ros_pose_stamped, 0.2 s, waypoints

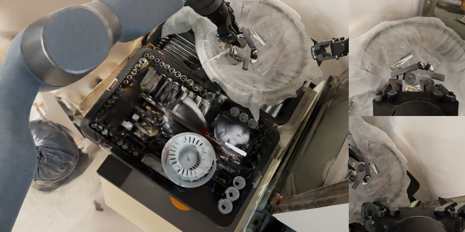R 674 -265 231, 54 -8 -84, 43 -83 36, 103. L 725 -77 61, 20 -58 -79, -94 -33 1, 36. Camera 143 51 870, 36 -4 -93, 29 -95 15
right_pose: {position: {x: 0.6738, y: -0.2651, z: 0.2311}, orientation: {x: 0.921, y: 0.266, z: 0.259, w: 0.120}}
right_gripper: {position: 0.1032}
left_pose: {position: {x: 0.7254, y: -0.0771, z: 0.0610}, orientation: {x: 0.773, y: -0.545, z: 0.265, w: 0.191}}
left_gripper: {position: 0.0365}

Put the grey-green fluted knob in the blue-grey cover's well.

right_pose: {position: {x: 0.6736, y: -0.2649, z: 0.2309}, orientation: {x: 0.921, y: 0.267, z: 0.258, w: 0.121}}
left_pose: {position: {x: 0.7284, y: -0.0813, z: 0.0507}, orientation: {x: 0.774, y: -0.543, z: 0.265, w: 0.188}}
left_gripper: {position: 0.0362}
